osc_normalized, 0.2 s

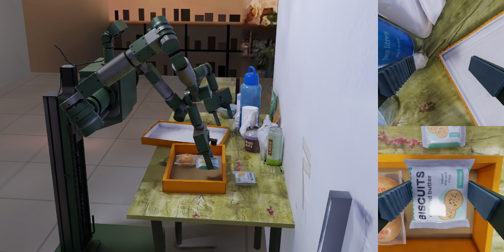R 432 -141 84, 31 1 -95, 4 -100 1, 80. L 477 389 80, 33 -4 -94, -65 -73 -20, 86. Camera 516 -1777 835, -10 93 -34, 99 10 0

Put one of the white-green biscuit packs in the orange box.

[0.002, 0.000, -0.093, 0.000, 0.000, 0.000, -0.78, 0.000, 0.000, 0.000, 0.000, 0.000, 0.000, -1.00]
